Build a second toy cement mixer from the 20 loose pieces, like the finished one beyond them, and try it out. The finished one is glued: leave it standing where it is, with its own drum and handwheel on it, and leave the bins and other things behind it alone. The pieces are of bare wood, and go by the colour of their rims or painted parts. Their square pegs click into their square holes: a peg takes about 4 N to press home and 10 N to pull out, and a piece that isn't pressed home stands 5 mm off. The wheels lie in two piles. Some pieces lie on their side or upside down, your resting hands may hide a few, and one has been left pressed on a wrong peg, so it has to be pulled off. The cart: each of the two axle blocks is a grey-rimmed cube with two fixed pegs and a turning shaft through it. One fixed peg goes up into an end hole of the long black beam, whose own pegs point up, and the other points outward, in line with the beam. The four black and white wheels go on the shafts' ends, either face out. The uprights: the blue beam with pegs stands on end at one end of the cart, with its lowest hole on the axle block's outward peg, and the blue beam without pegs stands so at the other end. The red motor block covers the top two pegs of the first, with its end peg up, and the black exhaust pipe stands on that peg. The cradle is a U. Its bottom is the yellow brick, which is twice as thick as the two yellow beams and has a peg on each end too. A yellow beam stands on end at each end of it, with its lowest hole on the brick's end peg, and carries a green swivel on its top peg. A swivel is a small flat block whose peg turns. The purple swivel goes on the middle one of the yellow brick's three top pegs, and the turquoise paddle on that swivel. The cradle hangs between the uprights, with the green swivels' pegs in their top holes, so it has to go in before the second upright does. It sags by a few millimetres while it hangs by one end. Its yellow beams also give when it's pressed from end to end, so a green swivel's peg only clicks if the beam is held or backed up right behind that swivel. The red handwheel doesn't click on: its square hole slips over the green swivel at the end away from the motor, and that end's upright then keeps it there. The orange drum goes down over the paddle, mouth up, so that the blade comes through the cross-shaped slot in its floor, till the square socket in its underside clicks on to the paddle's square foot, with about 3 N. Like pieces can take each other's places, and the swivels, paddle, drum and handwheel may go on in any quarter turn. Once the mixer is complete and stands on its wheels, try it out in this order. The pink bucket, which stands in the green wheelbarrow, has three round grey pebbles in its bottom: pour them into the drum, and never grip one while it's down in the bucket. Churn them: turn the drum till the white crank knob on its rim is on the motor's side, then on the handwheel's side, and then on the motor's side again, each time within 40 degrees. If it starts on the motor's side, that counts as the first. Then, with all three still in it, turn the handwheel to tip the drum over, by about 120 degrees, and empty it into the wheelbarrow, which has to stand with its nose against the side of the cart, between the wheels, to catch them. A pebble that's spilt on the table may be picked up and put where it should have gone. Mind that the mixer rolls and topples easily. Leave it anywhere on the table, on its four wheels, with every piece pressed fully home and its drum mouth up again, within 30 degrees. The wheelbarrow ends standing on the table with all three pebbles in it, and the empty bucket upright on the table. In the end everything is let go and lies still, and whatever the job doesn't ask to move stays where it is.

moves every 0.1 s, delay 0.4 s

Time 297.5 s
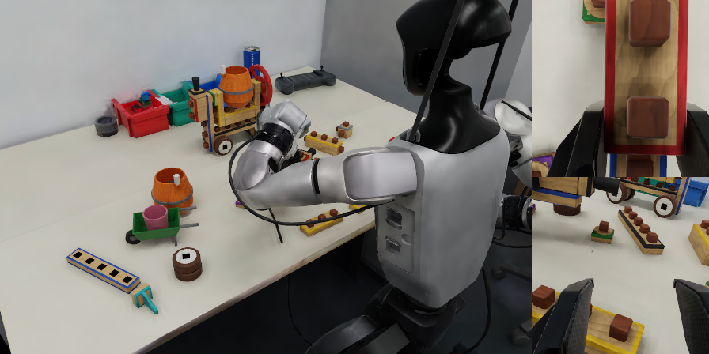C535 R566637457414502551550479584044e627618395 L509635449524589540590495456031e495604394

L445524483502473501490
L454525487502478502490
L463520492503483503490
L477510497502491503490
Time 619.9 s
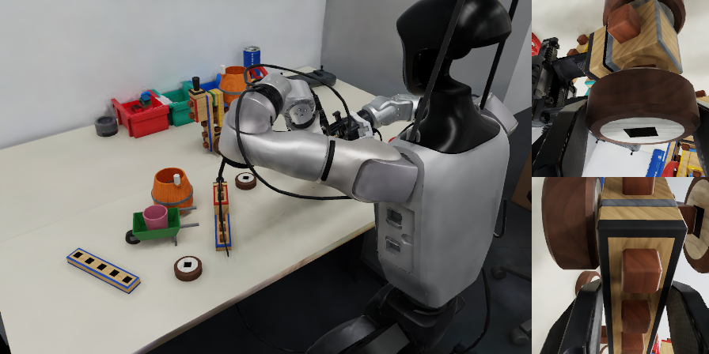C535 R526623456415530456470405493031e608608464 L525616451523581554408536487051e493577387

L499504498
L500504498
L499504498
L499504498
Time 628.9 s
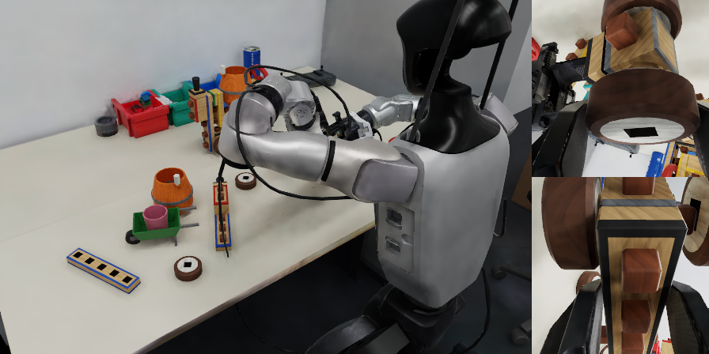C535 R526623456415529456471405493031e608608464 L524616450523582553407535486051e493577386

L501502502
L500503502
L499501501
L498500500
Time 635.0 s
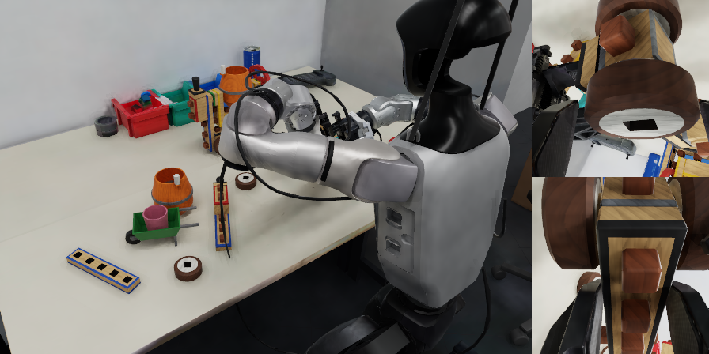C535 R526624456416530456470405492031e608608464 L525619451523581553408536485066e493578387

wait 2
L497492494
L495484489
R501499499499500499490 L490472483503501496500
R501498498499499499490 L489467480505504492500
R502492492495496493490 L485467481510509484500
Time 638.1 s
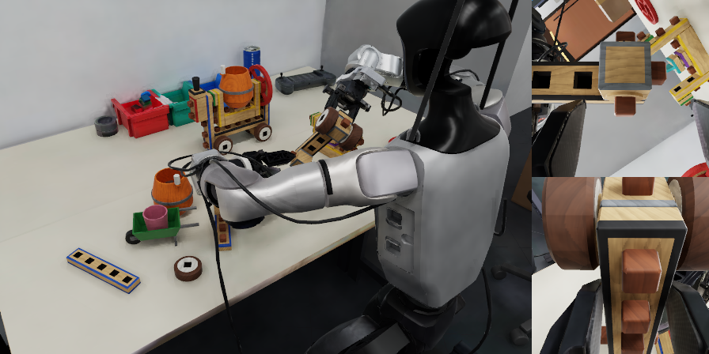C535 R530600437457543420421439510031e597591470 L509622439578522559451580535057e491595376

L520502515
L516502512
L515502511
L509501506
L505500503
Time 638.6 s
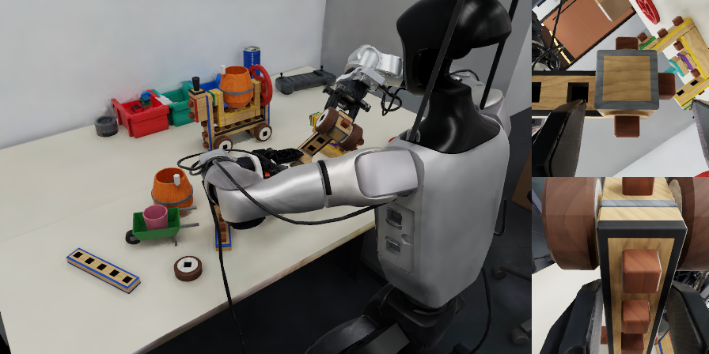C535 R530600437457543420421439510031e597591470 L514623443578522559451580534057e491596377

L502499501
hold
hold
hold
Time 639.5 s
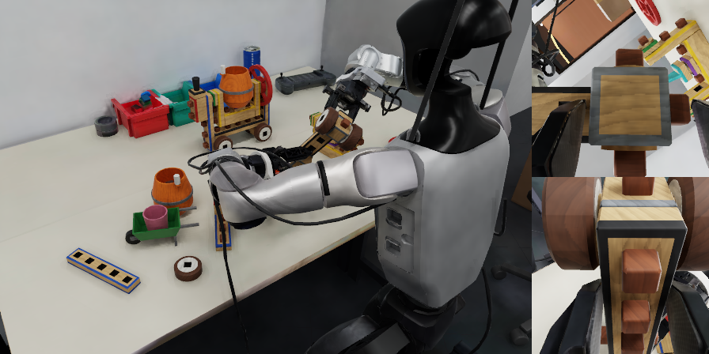C535 R530600437457543420421439510031e597591470 L518624446577522559451580534057e491598379

L501499500500500499460
L500499500500500500460
hold
hold
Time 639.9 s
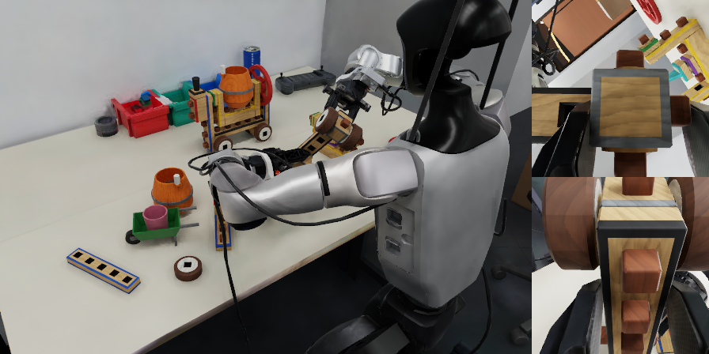C535 R530600437457543420421439510031e597591470 L518624446577521560451580534042e491598378

hold
hold
R499499500500500501515
R499499500500500501515
R500500500500500500513
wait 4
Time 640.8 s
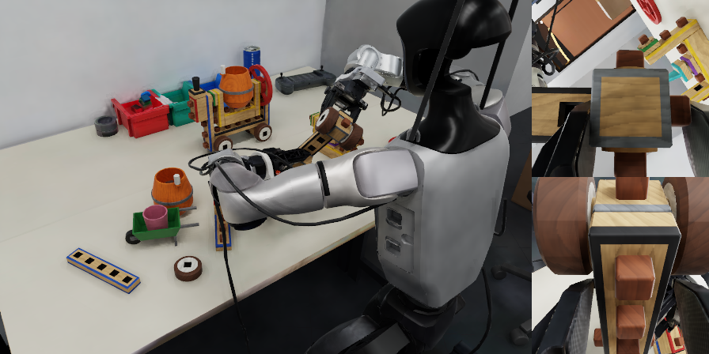C535 R529600437457542420422439510045e597591470 L518624446577521560451580534042e491598378

hold
hold
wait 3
R505494509
R510489519
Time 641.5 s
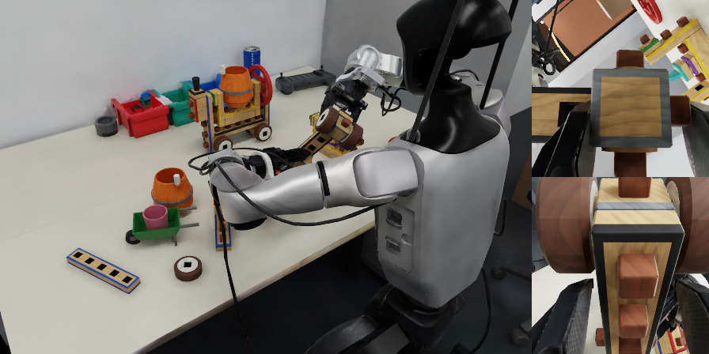C535 R530600437457543420421439510045e597591470 L518624446577521560451580534042e491598378

R503485523497508500500 L498499500500499497490
R495485521494514499500 L496498499499498494490
R487489515492520497500 L489495497498493486490
R482490512491522497500 L484493494496490479490
R480496509492523497500 L477489493495487472490
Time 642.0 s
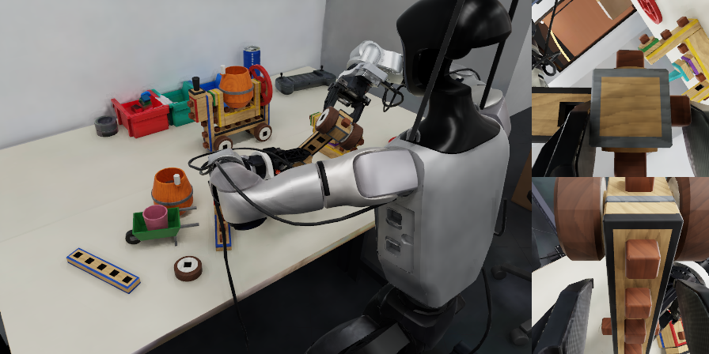C535 R532598440457543421421440510045e598590470 L518624446577521560452580535042e492598378

R480501509492523496500 L474485493494485468490
R480509510491523496500 L472485492494484465490
R480515510491523495500 L471484491494484464490
R481522511491523495505 L471484492494484464490
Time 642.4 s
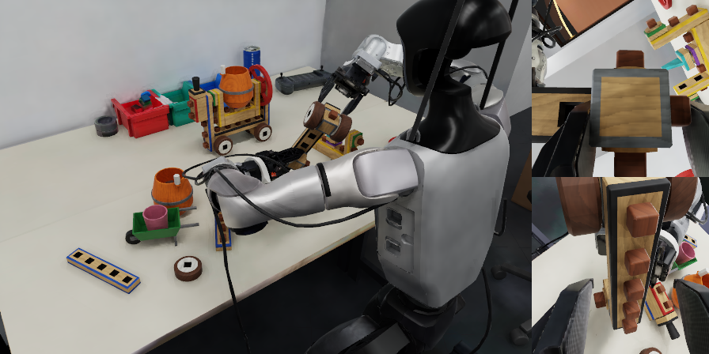C535 R527594447439538430425445536045e602588469 L513622444574507567467590527042e492599376

R482527511492523495505 L470484492494484464490
R482531512492524495505 L470485491494484464490
R481532511492523496500 L470486491494484464490
R481534510491523496500 L471488491493484464490
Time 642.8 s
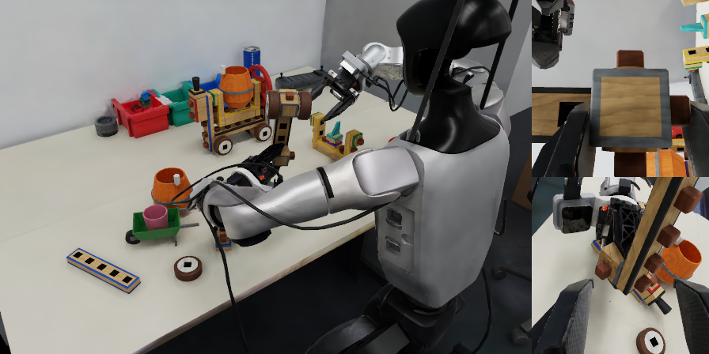C535 R520598451424535445435454560046e604589469 L504617441558485580502598518042e493600372

R481534510492523496500 L472488491493484464490
R482534511492523495505 L472489491493484463490
R483533511492523495505 L472490491493484463490
R483534512492523495506 L472493490494485463490
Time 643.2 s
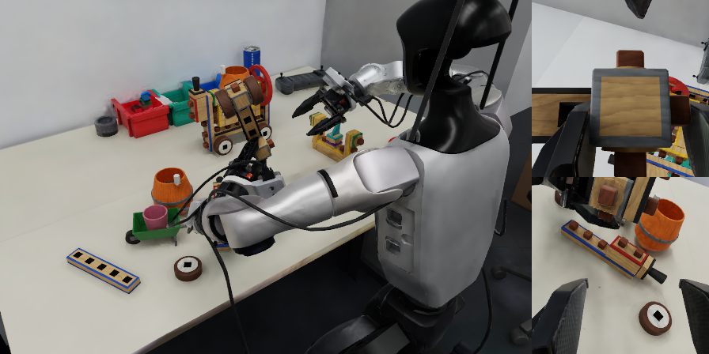C535 R514609455413535464452464580051e603593469 L494612437531471591538591516042e494599366

R483534513493524495500 L471496490493485463490
R483534513493524495500 L471503489493485463490
R484533513493524495500 L472509489493484462490
R485533514493523495505 L472519489492484462490
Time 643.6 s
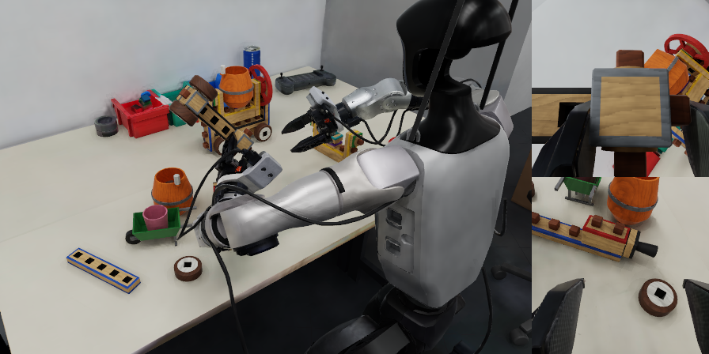C535 R508619458409537482471474592056e599598468 L486608435504470595565573520042e495594361

R485533514493523495505 L472525489492484463490
R486530513494521496505 L473531488492485464490
R487526512495520496500 L475533488493486465490
R490520512496517497500 L479529489493488471490
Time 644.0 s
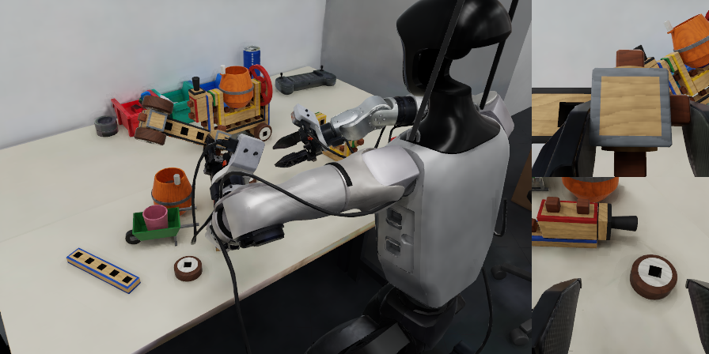C535 R502632463409542505499485599060e591607466 L476607431472483595587538532042e497587358

R491516510496515498500 L483524491494490477490
R496510508498509499500 L491516494496495487490
R498504504500504500500 L498510497498498494490
L501503499
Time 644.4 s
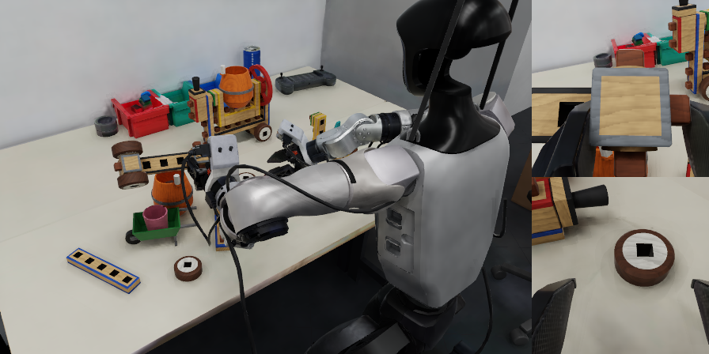C535 R497642466415548522521492597064e584613462 L467615428453505588588505547042e497584357

L502502499
R499498499 L502502499
R499499499 L502502499
R499499499 L502502499
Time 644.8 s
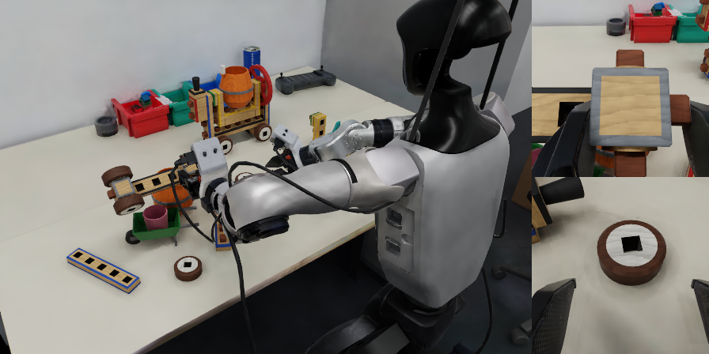C535 R497645468418550527528494596064e581614460 L464618426449513585585496552042e498583357

R499499499 L502502499
R499499499 L502502499
R499499499 L502502499
R499499499 L502502499
R499499498 L502502500
R499499498
hold
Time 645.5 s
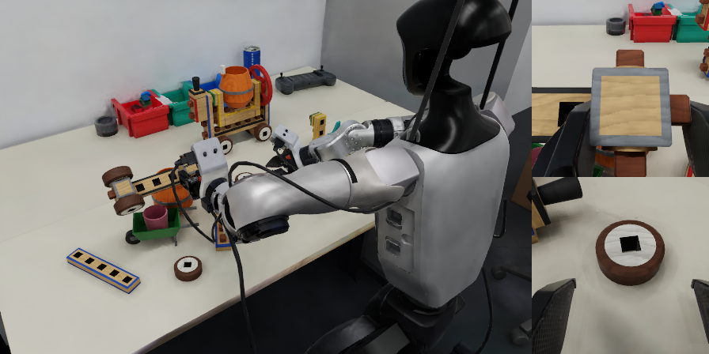C535 R497645468418550528529494596064e581614460 L464619426449513585585496552042e498583357

hold
hold
hold
hold
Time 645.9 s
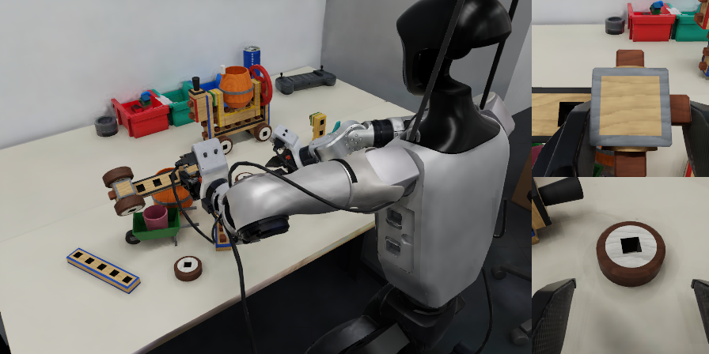C535 R497645468418550528529494596064e581615459 L465619426449513585585496552042e498583357

hold
R493506503
R486512505
R481517509
R481518511
R484517512
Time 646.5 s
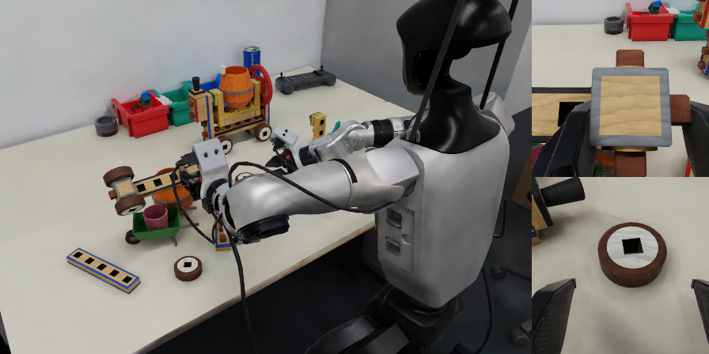C535 R496645468418549528529494596064e580615459 L465619426450513585586496551042e498583357

R487515510
R489513508
R490512508
R493508506
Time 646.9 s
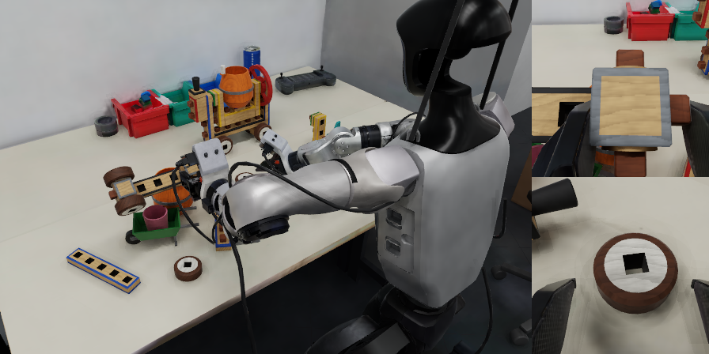C535 R489650470418549528529494595064e574615455 L465619426450513585586496551042e498583357

R498505505
R500502502
hold
hold
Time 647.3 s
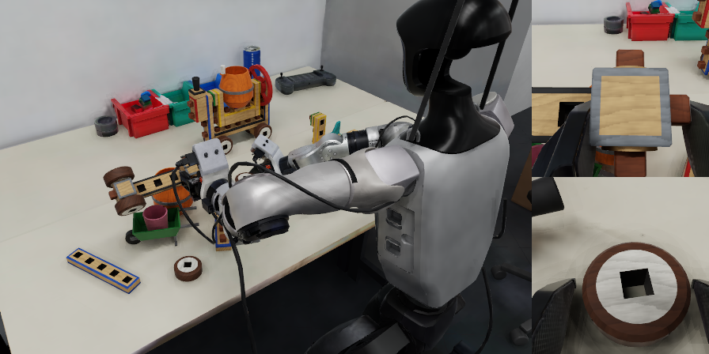C535 R485654472418549529530495595064e569615452 L465619426450513585586496551042e498583357

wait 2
R500500500500499500460
R500501500500500500460
R500501500500500500460
R501500501500500500460
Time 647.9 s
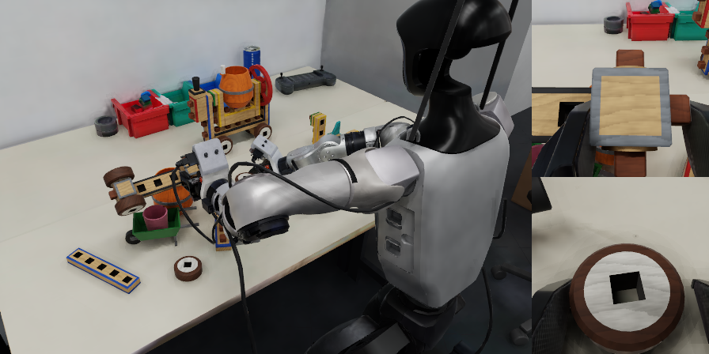C535 R485654473418549529530494595064e568614451 L465619426450513585586496551042e498583357

R501500500500500500460
R500500499500500500460
hold
hold
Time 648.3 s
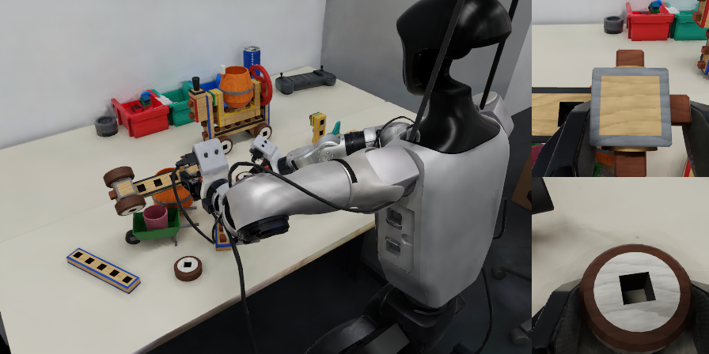C535 R485654473418549529530494595051e568614451 L465619426450513585586496551042e498583357

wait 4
R501487499499500500490 L507498505501504501490
R501474499498499500490 L514496511501508503490
R503456494489496505490 L524492519502513506490
R503446488481493509490 L529490523503516508490
R506435483473490513490 L535488528504519510490
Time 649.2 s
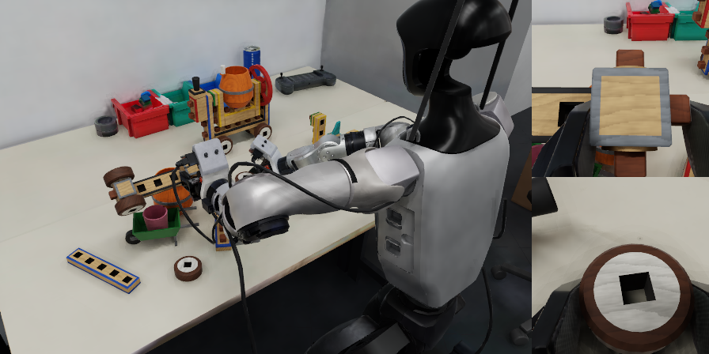C535 R485654472417549529529493595051e568614452 L465619426450513586586496551042e498584357

R506428478468487516490 L538487530505521511490
R508423478466486517490 L539490531505522512490
R508421479465486518490 L539493531504522512490
R507431482470488515490 L535504527503519510490
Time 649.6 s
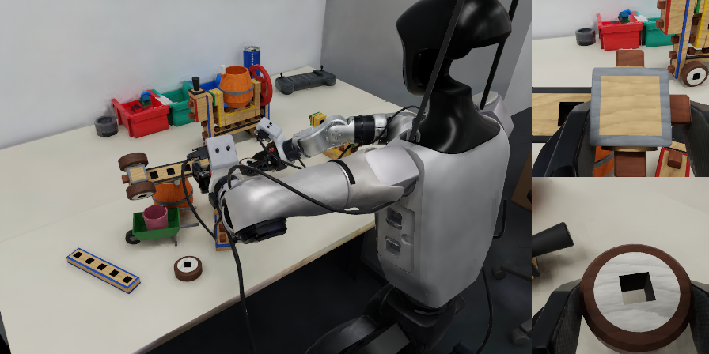C535 R487642472415548520526506596051e573611458 L472618432462508592593500538042e497585358

R507441485474490513490 L530511523503516509490
R503466486484494509490 L522516518503512508490
R500486487490497506490e498511494 L516514514502510507490
R498494491496499504490e497512494 L509507508502506505490
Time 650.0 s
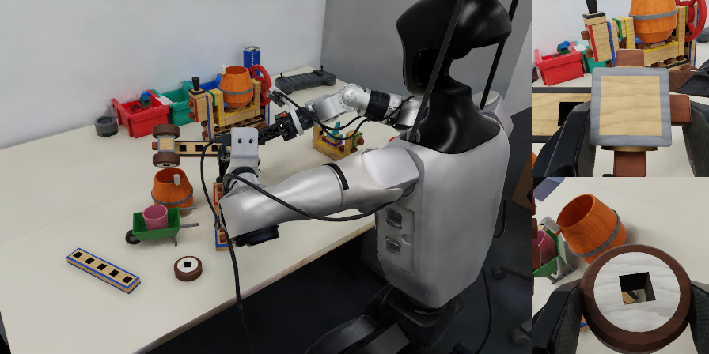C535 R490621466407536491508544589051e579607463 L485616443487500599599510513042e495591362

R499494498499500503490 L503501504501503502490
R501492505 L501496502
R501494502 L501496502
R500494501 L500496502
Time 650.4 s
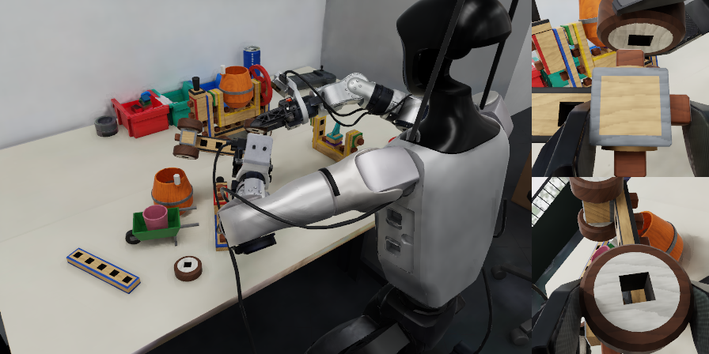C535 R490613459406525477497561579051e579607463 L493622449503497600598518498042e494599366

R500494501 L500496502
R500494501 L500496502
R500494501 L500496501
R500494502 L500496501
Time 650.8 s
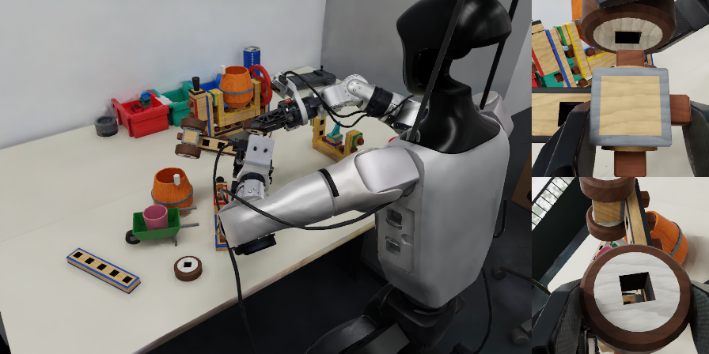C535 R490613460406525478497560580051e579608462 L493622449504497600598519497042e494599367

R500494502 L500496501
R500494501 L500496501
R500494501 L500496502
R500494501 L500497501
R500494501 L499498501
R500494501
R500495501
R500497501
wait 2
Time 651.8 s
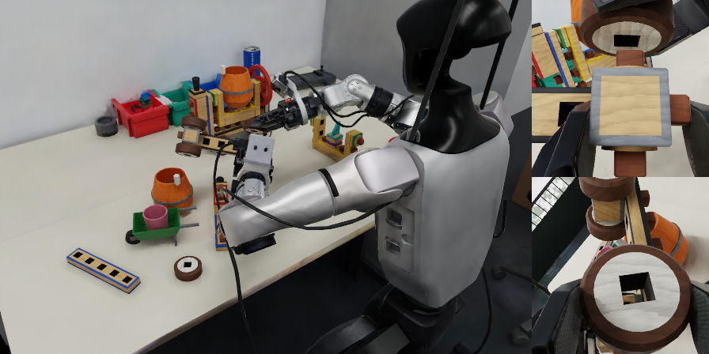C535 R490612460405524478497560580051e579608462 L493622449504497600598519496042e494599367

hold
hold
R500500496499499500490
R500503491499498500490
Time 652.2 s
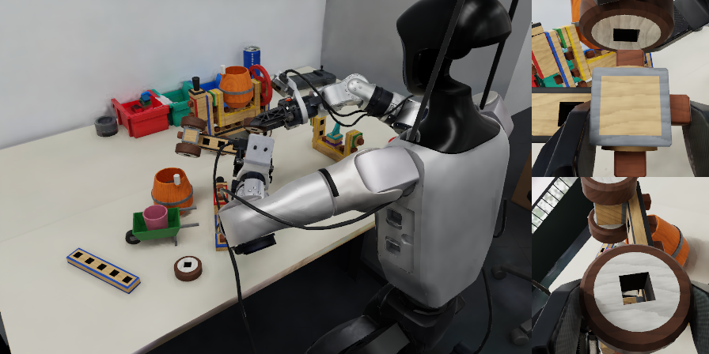C535 R490612460405524478497560580051e579609462 L493622450504497600598519497042e494599367

R500503491
R500503493
R500503496
R500504496
R499505495
R499506494
R499506494
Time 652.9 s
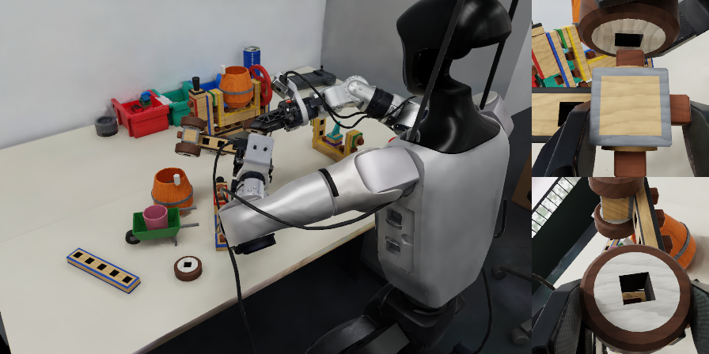C535 R490612458405523477495561579051e579609462 L493621450504497600598519497042e494599367

R499507495
R499505497e497506495
R499505497e497505496
R500505498
